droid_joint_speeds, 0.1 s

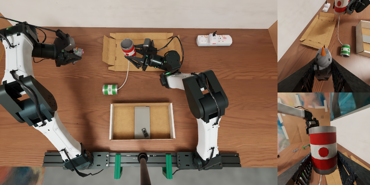R joints 21 131 70 78 -55 15, 450 62 208, 24 96 16, 97 -24 -1, 52. L joints 22 128 118 -83 52 97, 446 294 192, 28 -72 -63, -95 -32 -4, 37. Camera 65 30 790, 32 -1 -95, 0 -100 1

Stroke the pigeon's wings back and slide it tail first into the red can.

[0.00, 0.00, 0.00, 0.00, 0.01, 0.00, 0.58, -0.05, -0.04, -0.05, 0.05, 0.30, -0.11, 0.79]
